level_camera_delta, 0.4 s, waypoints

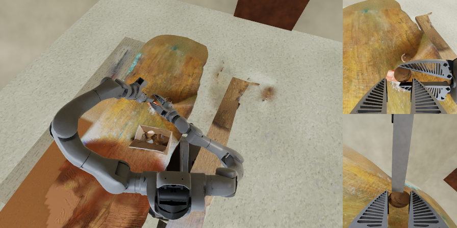R -112 1100 775, -61 23 76, 51 -62 60, 48. L -140 1066 763, 34 83 44, 76 4 -65, 56. Camera 1259, 1 86 51, 100 -1 0

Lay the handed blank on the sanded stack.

R555547557469521531499 L500500500500500500499
